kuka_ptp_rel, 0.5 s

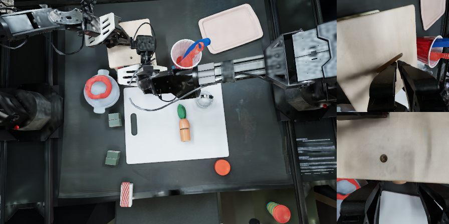R joints -2 37 -12 -38 48 110, 109 106 61, 47 36 -81, 10 -93 -35, 47. L joints 38 -6 41 -54 23 -6, 188 112 122, 11 -67 -73, -6 -74 67, 0. Camera -119 9 706, 13 -1 -99, -7 -100 0

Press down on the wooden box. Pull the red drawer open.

R: PTP_REL {A1 -0.05, A2 0.05, A3 -0.14, A4 0.01, A5 -0.08, A6 0.09}
R: GRIP(0.0)
L: PTP_REL {A1 0.09, A2 -0.14, A3 -0.25, A4 0.66, A5 0.29, A6 -0.68}
